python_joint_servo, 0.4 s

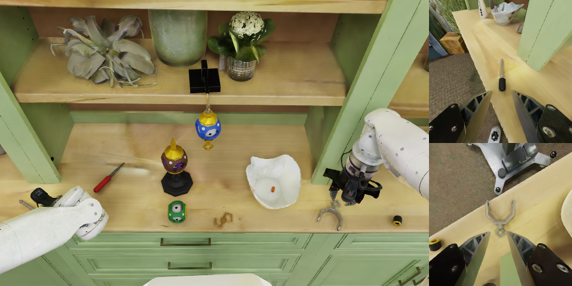R joints 14 -41 -43 -62 -3 -49 55, 497 -403 69, 1 0 -100, 51 86 0, 34. L joints 13 -27 15 -104 -126 -25 81, 468 441 54, 37 62 -69, 85 -52 0, 36. Camera 2 2 909, 65 -4 -76, -3 -100 2
right.servo_j([0.251, -0.710, -0.747, -1.085, -0.059, -0.863, 0.954])
right.gripper.move(0.034)
left.servo_j([0.219, -0.467, 0.268, -1.808, -2.201, -0.434, 1.405])
left.gripper.move(0.036)

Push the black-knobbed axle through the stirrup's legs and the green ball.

right.servo_j([0.198, -0.720, -0.741, -1.070, -0.100, -0.849, 0.897])
left.servo_j([0.250, -0.486, 0.273, -1.733, -2.217, -0.428, 1.340])
